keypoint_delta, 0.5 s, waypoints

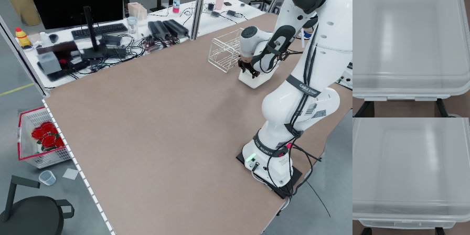R 694 658 1120, -38 87 -33, -67 -1 74, 70. L 502 661 961, 41 86 31, 64 -2 -77, 69. Camera 750, 6 75 66, 100 -8 0

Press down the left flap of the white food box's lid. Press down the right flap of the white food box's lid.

R486529495494498500502499495 L506526503496501509502497501
